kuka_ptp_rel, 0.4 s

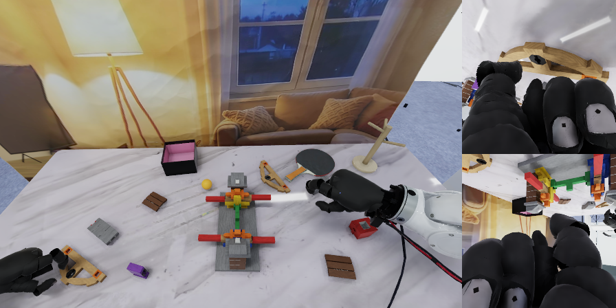R joints 14 -36 -72 -88 -19 -21 -66, 444 -210 196, 10 62 -78, -84 -37 -40, 18, tips -52 -116 189, -42 -142 197, -50 -116 104, -25 -109 113, -14 -106 107. L joints 78 -18 -31 -52 44 -56 50, 319 447 48, -9 -70 -71, 99 -14 1, 21, tips -19 123 206, -7 139 205, -23 116 122, -2 109 119, 11 106 112. Camera 164 -9 619, 72 1 -69, 0 -100 -2

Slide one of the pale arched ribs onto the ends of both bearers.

R: GRIP(20.6)
L: PTP_REL {A1 1.93, A2 -0.72, A3 0.61, A4 -3.05, A5 -3.30, A6 4.58, A7 -2.37}
L: GRIP(22.4)
